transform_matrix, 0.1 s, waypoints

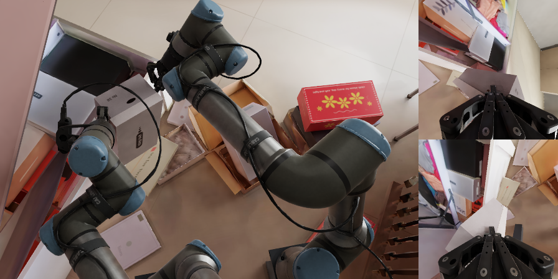R 592 131 641, -20 58 -79, -38 -79 -48, 0. L 493 285 683, 63 8 -77, 76 -26 59, 0. Camera 52 63 1579, 35 -7 -93, -18 -98 0
right matrix: 0.905 -0.375 -0.200 0.592 -0.201 -0.792 0.576 0.131 -0.375 -0.481 -0.792 0.641; gripper: 0.000
left matrix: 0.151 0.764 0.628 0.493 0.963 -0.257 0.081 0.285 0.223 0.593 -0.774 0.683; gripper: 0.000

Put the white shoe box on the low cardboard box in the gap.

right matrix: 0.905 -0.371 -0.207 0.606 -0.191 -0.789 0.584 0.149 -0.380 -0.489 -0.785 0.656
left matrix: 0.130 0.766 0.630 0.504 0.966 -0.240 0.093 0.288 0.223 0.596 -0.771 0.693
